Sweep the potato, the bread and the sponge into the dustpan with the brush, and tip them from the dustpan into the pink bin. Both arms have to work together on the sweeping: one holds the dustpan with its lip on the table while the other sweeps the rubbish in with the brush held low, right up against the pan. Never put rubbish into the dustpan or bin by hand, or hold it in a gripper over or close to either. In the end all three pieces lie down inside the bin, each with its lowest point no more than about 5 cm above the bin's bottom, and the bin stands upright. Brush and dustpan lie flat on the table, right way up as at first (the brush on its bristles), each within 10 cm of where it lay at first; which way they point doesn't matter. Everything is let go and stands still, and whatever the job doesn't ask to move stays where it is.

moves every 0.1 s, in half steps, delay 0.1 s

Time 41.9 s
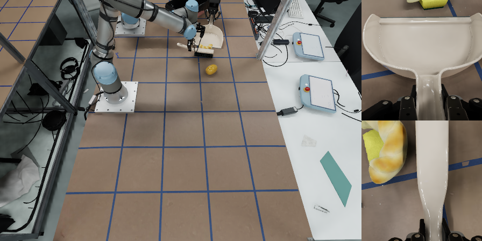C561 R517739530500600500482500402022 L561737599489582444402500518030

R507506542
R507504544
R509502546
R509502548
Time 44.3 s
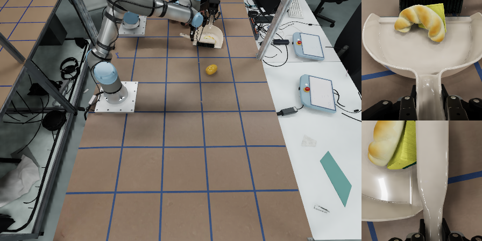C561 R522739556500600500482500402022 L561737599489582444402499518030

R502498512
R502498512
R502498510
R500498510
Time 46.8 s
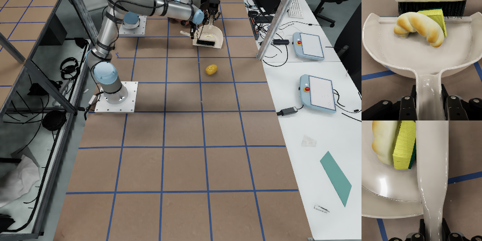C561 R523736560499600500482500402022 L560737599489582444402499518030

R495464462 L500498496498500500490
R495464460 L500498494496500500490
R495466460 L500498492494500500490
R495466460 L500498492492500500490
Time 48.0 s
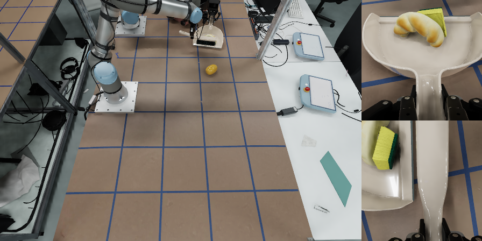C561 R521726546499600500483500402022 L560737596489578439402500518030

R501482452 L496496470494496500490
R501482452 L496494470494496500490
R501484454 L496492472494496500490
R503486454500496500490 L496492472496496500490
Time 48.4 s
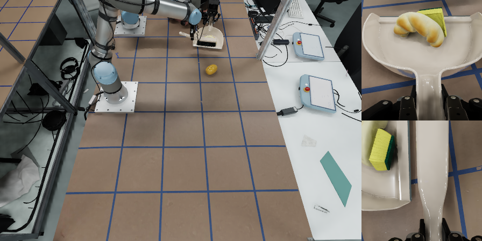C561 R521725540500600500484500401022 L559737593489577437401500516030

R503490452 L496492472498494500490
R505492452500496500490 L498494470498494500490
R505494450502496500490 L498494470500494500490
R505494450502496500490 L498494468500494498490
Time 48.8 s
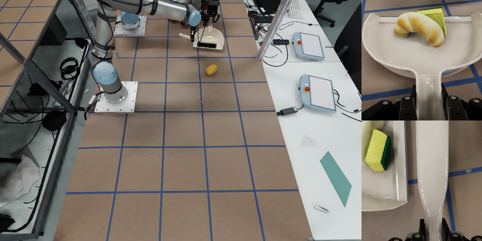C561 R522724535500600499485499401022 L559737589490576436401499514030

R505496450502494500490 L496494468500494498490
R505496450 L496494468500494498490
R505496452 L496494470500494498490
R505496452500496500490 L496494470502494500490
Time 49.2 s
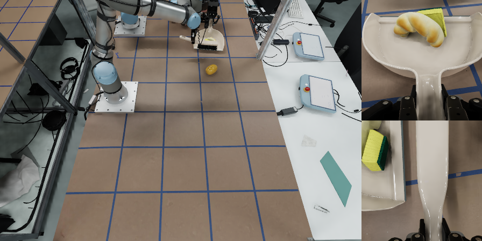C561 R522723529500600500487500401022 L558736586492576436401500512030

R505496452 L498494470502494500490
R505496452500496500490 L498494470502494500490
R507496452 L498494468500494500490
R507496450500494498490 L496494468500494500490
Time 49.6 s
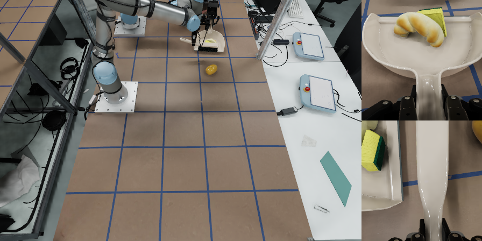C561 R523723523499600500489500401022 L558736582494577436400499509030

R507498450 L496494468500494498490
R507498450 L496492468500494498490
R505498452500496500490 L496492470500494498490
R505496452500496500490 L498494470502494500490
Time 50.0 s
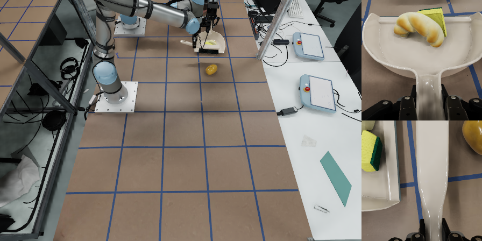C561 R524723518500600500491500400022 L558736578495577436400500507030

R505496452 L498494470502494500490
R505496450502494500490 L498494470502494500490
R507496450 L496494470500494500490
R507498450 L496494470500494498490
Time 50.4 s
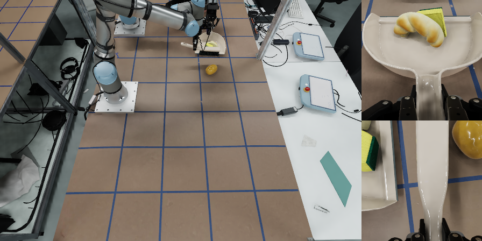C561 R525723512500600499492499400022 L557736575497577437400499505030

R507498450500496500490 L496494468500494498490
R505498450500496500490 L496494468500494498490
R505498454 L496494470500494500490
R505496452500496498490 L496494470502494500490
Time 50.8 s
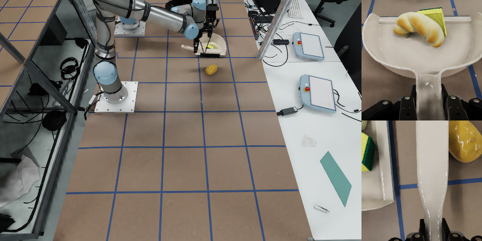C561 R525723506499600500494500400022 L557736571498577437400500502030

R505496452500496498490 L496494470502494500490
R505496450500494498490 L496494470502494500490
R505498450 L496494470502494500490
R507498450 L496494470500494500490
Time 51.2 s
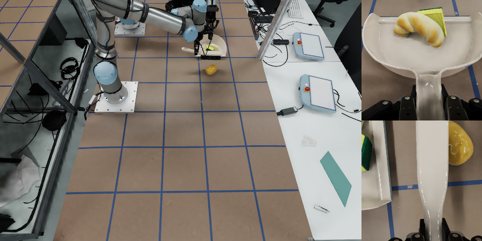C561 R526723500500600500496500400022 L556736568500578437400500500030

R507498450500496500490 L496494468500494498490
R507498450 L498494468500494498490
R505498452500496500490 L498494470
R505498452 L498494470500494500490
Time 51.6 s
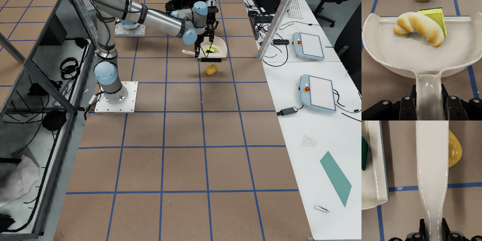C561 R527723494500600499498499400022 L556735564501578437400500497030

R505496452502494500490 L498494472
R505496452 L498494472502494500490
R505496450 L498496472
R505498450500494500490 L496496472
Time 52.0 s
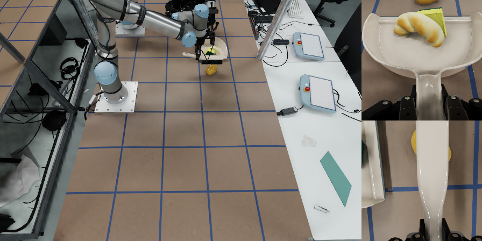C561 R528723489499600500499500400022 L555735561503578438400499495030

R507498450 L496496472502496500490
R507498450 L496496472502496500490
R507498452500496498490 L498496474
R505498452 L498496476504496500490
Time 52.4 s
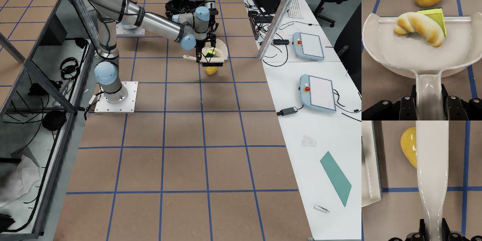C561 R528723483499600500501500400022 L555735558504579438400499493030

R505498452500496498490 L498498478
R505498452 L498500480
R505498452500494500490 L500500482504498498490
R507498450 L500500482504498498490
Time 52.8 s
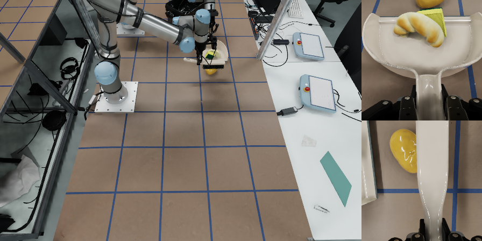C561 R529723477500600500503500400022 L555735555504580439400499492030

R507498450 L500502482504498500490
R505498450500496500490 L500502482506498500490
R505498452502496500490 L498502484
R503508458 L500504486
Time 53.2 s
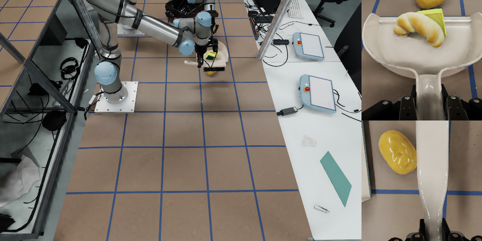C561 R530723471500600499505499400022 L555736553505581441400500491030

R504518464502496500490 L500504488504498500490
R504528468 L502504488504498500490
R504534470500496498490 L502506488506500500490
R504540472 L502506488
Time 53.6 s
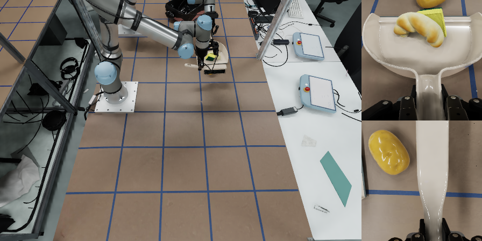C561 R531725467500600500506500400022 L555736551505582443400500491030

R504540472 L502506488
R502542482 L500504492
R500544492 L500502494
R500546502
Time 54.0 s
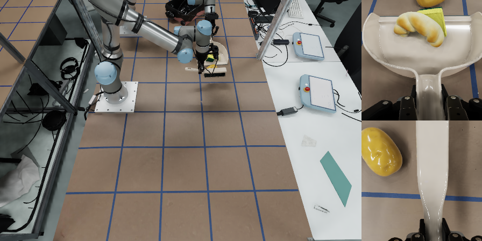C561 R531729464500600500507500400022 L555737550505583444400500491030

R498548508
R498548512
R496548514 L500502500
R496538524
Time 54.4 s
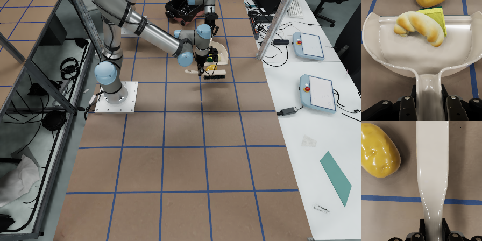C561 R531735464500600500507500400022 L555737550505583444400500491030

R496528532
R495520540
R495514544
R495510548
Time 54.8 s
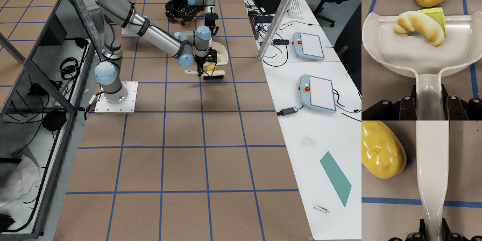C561 R531739468500600500507500400022 L555737549505583444400500491030

R497506540
R499504542
R499502542
R499502544
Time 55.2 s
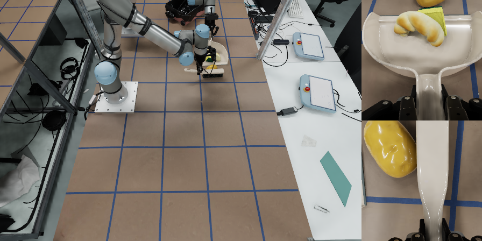C561 R530740473500600500507500400022 L555737549505583444400500491030

R497500548
R497500548
R497500542
R497500542
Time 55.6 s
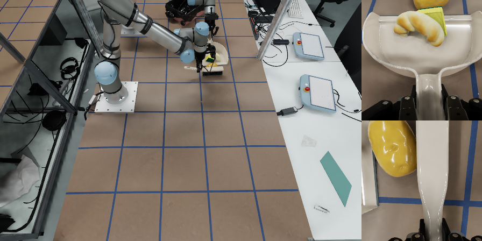C561 R530740479500600500507500400022 L555737549505583444400500491030

R497500542 L500500500
R497500544 L500502500
R497498548
R497498548
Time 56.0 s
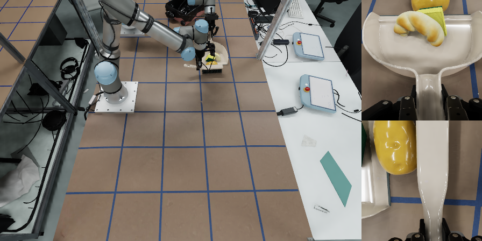C561 R530740484500600500507500400022 L555737550505583444400500491030

R497498542
R497498538
R496496536
R496496534
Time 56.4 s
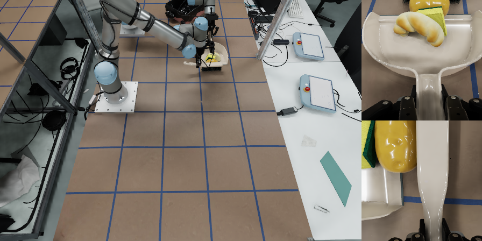C561 R529740489500600500507500400022 L555737550505583444400500491030

R496494532
R496494530
R498494526
R498496524
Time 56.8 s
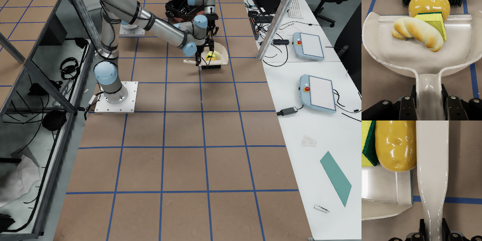C561 R529739493500600500507500400022 L555737550505583444400500491030

R498496522
R498496518
R498496516
R498496514
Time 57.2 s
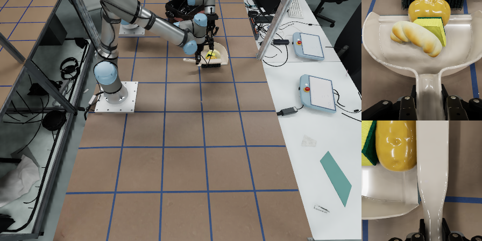C561 R529739496500600500507500400022 L555737550505583444400500491030

R498496514
R498496512
R500496512
R500496510
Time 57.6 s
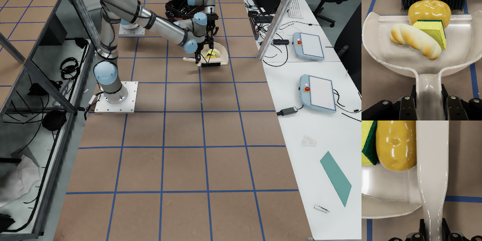C561 R528739497500600500507500400022 L555737550505583444400500491030

R500496510
R500496508
R500496508
R498496508
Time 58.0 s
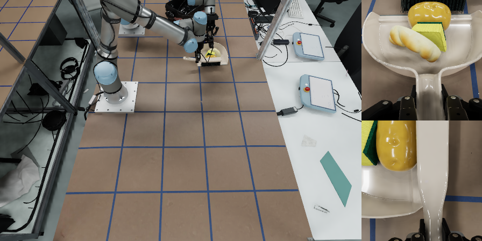C561 R528738498500600500507500400022 L555737550505583444400500491030

R498498508
R498498508
R500498508
R500496508
